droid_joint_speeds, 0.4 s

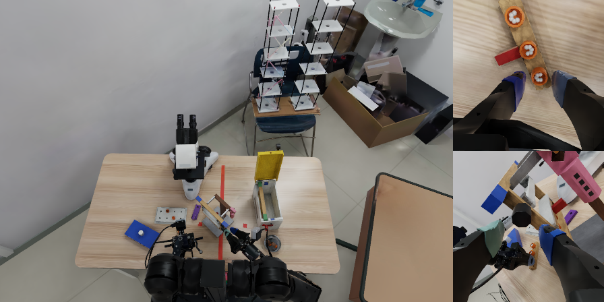R joints -7 43 -52 88 59 26 39, 216 -32 171, 67 74 -1, 53 -48 -70, 35. L joints 11 -9 8 95 -11 26 60, 199 168 24, 26 7 -96, 25 -97 -1, 26. Camera -104 -26 1325, 52 1 -85, 3 -100 1

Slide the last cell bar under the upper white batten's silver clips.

[0.00, 0.00, 0.00, 0.00, 0.00, 0.00, 0.00, 0.64, 0.02, -0.02, 0.01, 0.13, 0.03, 0.01, 0.14, 0.74]
